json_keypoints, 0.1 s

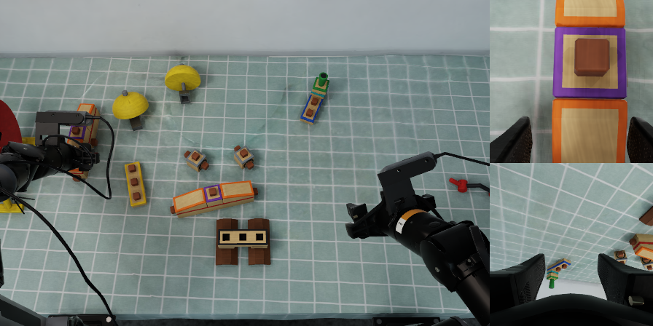R 225 -213 150, 53 20 -82, -35 94 0, 58. L 369 355 39, 50 -2 -86, -4 -100 0, 55. Camera -7 -3 852, 40 0 -92, 1 -100 0
{"right": {"points": [161.1, -237.2, 248.7, 238.6, -249.4, 149.8, 211.2, -176.3, 150.2]}, "left": {"points": [308.7, 357.7, 142.2, 367.9, 317.7, 38.8, 370.6, 392.3, 38.4]}}

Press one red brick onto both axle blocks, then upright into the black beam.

{"right": {"points": [161.2, -237.2, 248.7, 238.9, -250.2, 149.8, 211.2, -175.7, 150.2]}, "left": {"points": [313.3, 356.1, 135.4, 372.0, 315.2, 31.9, 375.9, 390.6, 31.8]}}
